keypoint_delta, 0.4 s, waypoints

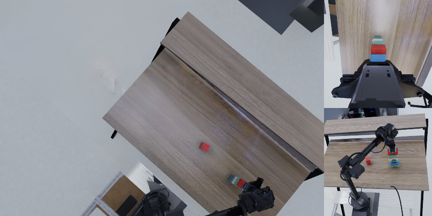R 295 988 -172, 0 100 0, 57 0 82, 29. Camera 1184, 0 99 11, 100 0 0

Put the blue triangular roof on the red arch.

R501507499492499488508500509
